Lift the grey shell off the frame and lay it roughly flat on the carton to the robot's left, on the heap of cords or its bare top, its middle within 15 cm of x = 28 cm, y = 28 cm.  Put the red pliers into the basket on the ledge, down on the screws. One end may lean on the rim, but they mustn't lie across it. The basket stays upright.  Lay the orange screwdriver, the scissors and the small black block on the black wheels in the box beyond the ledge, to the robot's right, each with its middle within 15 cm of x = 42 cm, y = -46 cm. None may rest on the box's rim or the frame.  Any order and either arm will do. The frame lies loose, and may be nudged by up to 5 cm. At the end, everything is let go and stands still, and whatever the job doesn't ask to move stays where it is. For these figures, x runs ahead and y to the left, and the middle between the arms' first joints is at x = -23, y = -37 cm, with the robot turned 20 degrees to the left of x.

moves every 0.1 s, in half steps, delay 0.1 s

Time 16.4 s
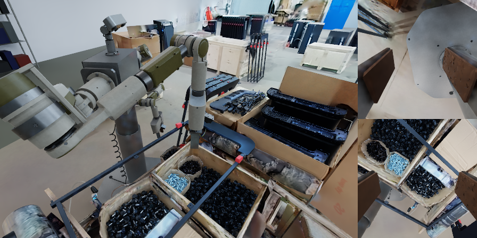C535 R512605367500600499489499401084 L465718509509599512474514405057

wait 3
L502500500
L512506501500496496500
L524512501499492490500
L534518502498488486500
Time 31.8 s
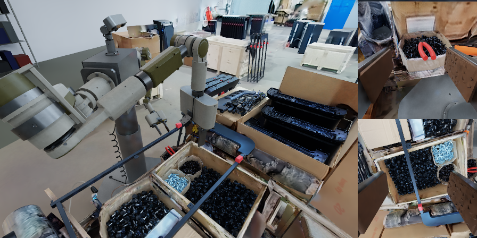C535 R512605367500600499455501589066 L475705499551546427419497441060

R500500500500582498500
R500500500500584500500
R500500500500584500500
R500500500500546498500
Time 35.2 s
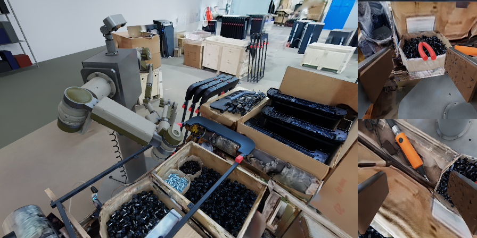C535 R472703444474594476521530593066 L475705499551546427419497441060

R433626443498498504500
R423614442496496504500
R427592446494496505500
R437568459496496504500
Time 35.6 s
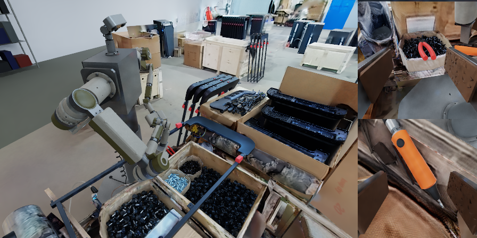C535 R460728432473593474519532593066 L475705499551546427419497441060

R457540475
R483514490
R496502498
hold
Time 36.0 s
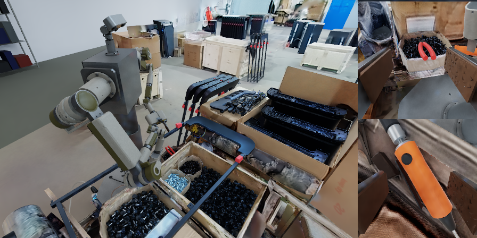C535 R452736427471592472517533593066 L475705499551546427419497441060

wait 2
R498508498504484500500
R492514497508468501500
R489516495510466503500
R493516495510466501500
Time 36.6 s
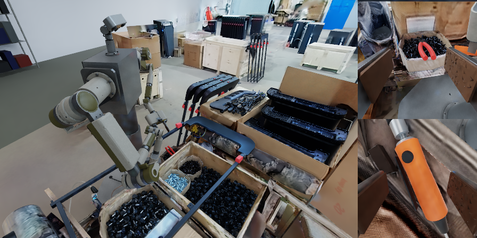C535 R452737427476593472502529596066 L475705499551546427419497441060

R495518493508466499493
R491522493508464501493
R491524493506474499493
R493526493504486496494
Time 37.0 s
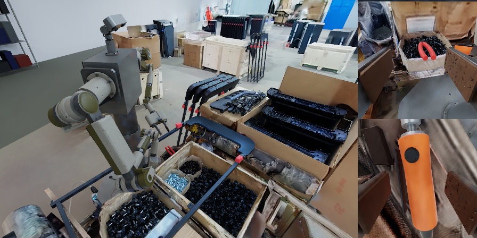C535 R451742426483595473477523595059 L475705499551546427419497441060

R493528493504488496500
R493528491506488495500
R495524491506490495500
R495516493
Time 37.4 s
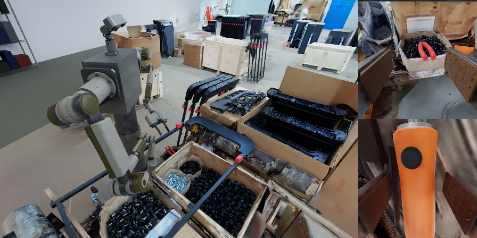C535 R451747425490596476469520593056 L475705499551546427419497441060

R498510496
R500504500498500500460
R500500500500500500460
R500500502500502500462
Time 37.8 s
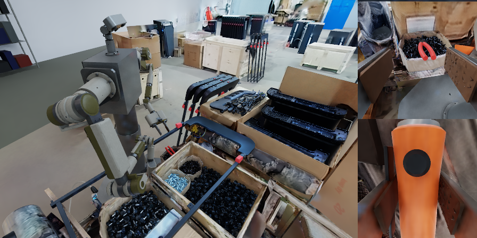C535 R450749424491597476467520592037 L475705499551546427419497441060

R500500498500502500465
R498500500500502500465
R498500500500502500465
R486470500500506504490
R471440495501508508490
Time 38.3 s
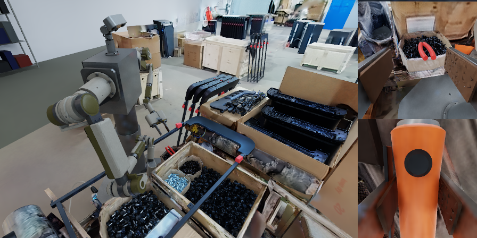C535 R449748424489596476468520593036 L475705499551546427419497441060

R474458501504512514490
R476484503504516518490
R482492502504514516490
R483490506504516516490
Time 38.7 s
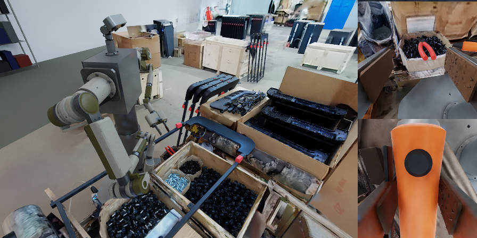C535 R443741424476595480477515596036 L475705499551546427419497441060

R479488508506522517490
R489492505503514512490
R491490507503518510490
R490486517505528511490
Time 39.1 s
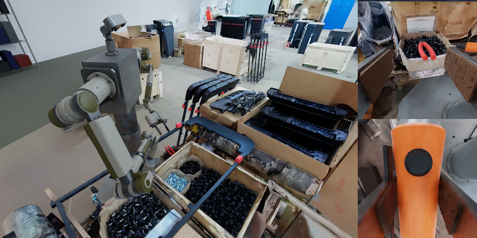C535 R439739426464592487490510599036 L475705499551546427419497441060

R494484517506530513490
R496482519506530513490
R513462527511528509490
R526442537519528506490
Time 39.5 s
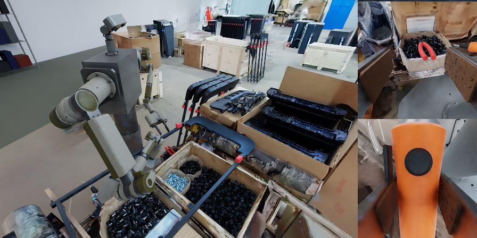C535 R438735431453588501512505599036 L475705499551546427419497441060

R537440526520508498490
R542444513517486490490
R542446511517478486490
R541448507516474482490
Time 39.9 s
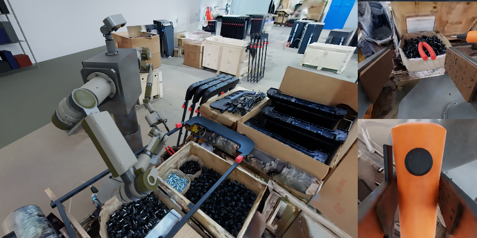C535 R446721436456589514512490599036 L475705499551546427419497441060

R536454500514472482490
R532458494510470485490
R524466483507468489490
R519474476503466492490
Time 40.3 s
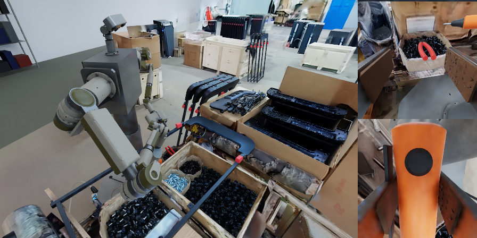C535 R452713436463592514491482598036 L475705499551546427419497441060

R519476474501464492490
R517474474501464492490
R515468474501466494490
R513460476500466496490
